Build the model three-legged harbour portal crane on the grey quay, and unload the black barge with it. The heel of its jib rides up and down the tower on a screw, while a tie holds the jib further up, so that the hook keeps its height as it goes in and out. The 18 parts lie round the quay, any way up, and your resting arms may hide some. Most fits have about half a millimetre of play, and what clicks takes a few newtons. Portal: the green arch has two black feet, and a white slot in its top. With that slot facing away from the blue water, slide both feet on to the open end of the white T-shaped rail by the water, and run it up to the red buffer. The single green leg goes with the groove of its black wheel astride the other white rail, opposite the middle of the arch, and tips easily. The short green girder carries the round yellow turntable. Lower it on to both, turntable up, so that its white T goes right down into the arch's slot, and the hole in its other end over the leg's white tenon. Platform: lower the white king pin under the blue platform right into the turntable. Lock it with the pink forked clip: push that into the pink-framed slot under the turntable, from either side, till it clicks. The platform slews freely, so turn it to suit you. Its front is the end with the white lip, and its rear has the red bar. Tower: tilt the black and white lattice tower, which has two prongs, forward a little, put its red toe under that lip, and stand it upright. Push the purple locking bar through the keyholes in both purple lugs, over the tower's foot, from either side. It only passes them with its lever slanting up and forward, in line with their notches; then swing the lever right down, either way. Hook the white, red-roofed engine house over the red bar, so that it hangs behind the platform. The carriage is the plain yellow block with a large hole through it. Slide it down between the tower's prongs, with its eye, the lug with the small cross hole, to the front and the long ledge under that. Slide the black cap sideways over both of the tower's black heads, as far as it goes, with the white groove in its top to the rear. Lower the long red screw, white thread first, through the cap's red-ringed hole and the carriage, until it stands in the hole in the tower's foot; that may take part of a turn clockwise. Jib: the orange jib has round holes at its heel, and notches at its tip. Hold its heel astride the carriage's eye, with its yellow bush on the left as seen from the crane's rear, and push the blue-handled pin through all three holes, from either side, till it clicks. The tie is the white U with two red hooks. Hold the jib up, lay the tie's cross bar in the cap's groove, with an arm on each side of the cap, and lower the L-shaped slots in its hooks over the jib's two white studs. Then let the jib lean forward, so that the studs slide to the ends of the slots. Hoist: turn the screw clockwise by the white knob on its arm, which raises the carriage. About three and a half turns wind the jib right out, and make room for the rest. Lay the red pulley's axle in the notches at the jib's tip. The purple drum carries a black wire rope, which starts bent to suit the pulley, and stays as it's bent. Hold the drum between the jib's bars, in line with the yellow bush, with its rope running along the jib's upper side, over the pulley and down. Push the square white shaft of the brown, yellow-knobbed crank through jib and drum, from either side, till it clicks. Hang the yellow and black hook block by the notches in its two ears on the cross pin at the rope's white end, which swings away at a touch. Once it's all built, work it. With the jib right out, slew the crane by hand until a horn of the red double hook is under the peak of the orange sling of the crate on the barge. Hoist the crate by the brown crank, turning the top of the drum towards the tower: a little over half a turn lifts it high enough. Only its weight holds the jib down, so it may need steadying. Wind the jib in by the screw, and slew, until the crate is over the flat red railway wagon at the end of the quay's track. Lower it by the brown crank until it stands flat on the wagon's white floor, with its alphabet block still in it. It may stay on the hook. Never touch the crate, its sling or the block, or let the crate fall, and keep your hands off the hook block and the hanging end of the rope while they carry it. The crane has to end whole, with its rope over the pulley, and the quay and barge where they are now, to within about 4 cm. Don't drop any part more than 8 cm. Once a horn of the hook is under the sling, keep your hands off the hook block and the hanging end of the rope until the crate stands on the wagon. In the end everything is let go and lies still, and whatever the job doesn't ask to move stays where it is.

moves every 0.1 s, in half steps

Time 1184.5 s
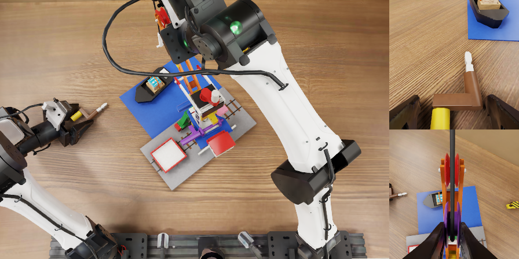C572 R488639349467580550584501554016 L415718337564545562569500428062

L500502498
L502502498
L504504498
L504504498
L504502498
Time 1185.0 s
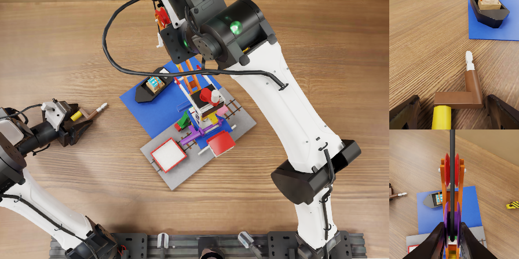C572 R488639349467580550584501554016 L414718336564544563570500428062

L504502498
L504502498
L504502498498500498460
L504502498498500498460
L502502500498500500460
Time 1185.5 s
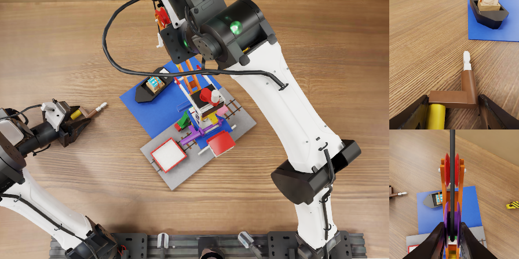C572 R488639349467580550584501554016 L415718336565543563570500428045

L504502498498500500460
L502502498498500500460
L502484498
L502468498
L500450502
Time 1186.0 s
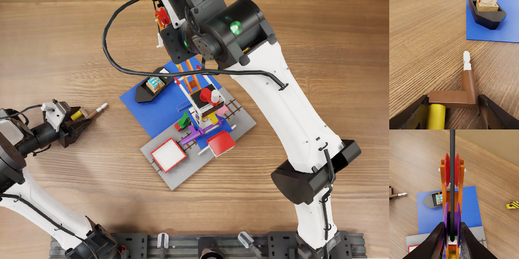C572 R488639349467580550584501554016 L415718335566544561570496428045

L498434504
L493436512508500507490
L491440515514500505490
L491450515514500503490
L493454516514500503490
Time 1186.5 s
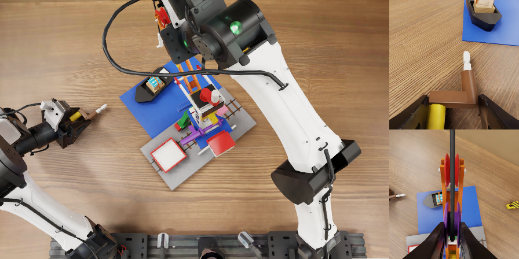C572 R488639349467580550584501554016 L416716334565547560570494429045

L493452518514500503490
L493452518514500503490
L493458516514500501490
L497470512510500499490
L502484504504500496490
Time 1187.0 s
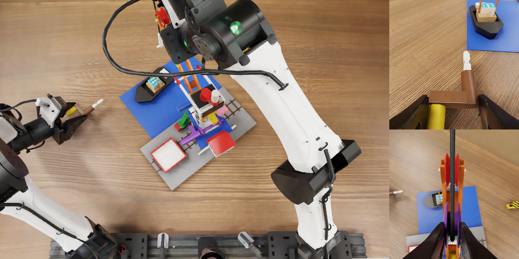C572 R488639349467580550584501554016 L414711336564545562570500428045

L502492502
L502496500
L500498502
hold
hold
